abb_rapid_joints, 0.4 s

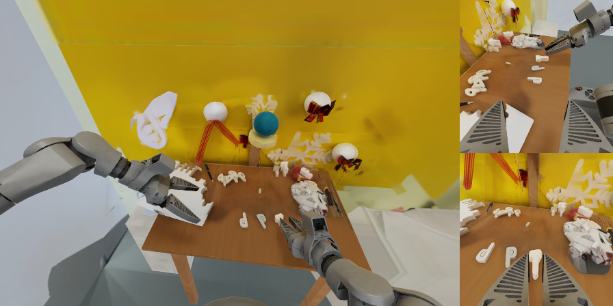R joints -90 -44 -9 -142 43 -28 -34, 435 -177 61, 83 13 -54, 15 -99 0, 26. L joints 38 69 17 -116 -30 31 -63, 444 135 150, 11 -69 -72, -99 -16 0, 119. Base. Camera 48 24 646, 81 0 -59, 0 -100 0
T_ROB_R: MoveAbsJ [-89.5,-43.9,-9.2,-141.7,42.6,-27.9,-33.5], vmax, fine, tool0;
T_ROB_R: g_MoveTo 26.3;
T_ROB_L: MoveAbsJ [38.1,69.1,16.9,-116.5,-29.6,31.4,-63.5], vmax, fine, tool0;
T_ROB_L: g_MoveTo 118.7;
Set_base [0.0,0.0,0.0];

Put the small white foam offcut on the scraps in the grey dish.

T_ROB_R: MoveAbsJ [-91.3,-44.5,-6.8,-144.5,44.1,-29.1,-34.4], vmax, fine, tool0;
T_ROB_R: g_MoveTo 27.7;
Set_base [-0.2,-0.2,0.0];
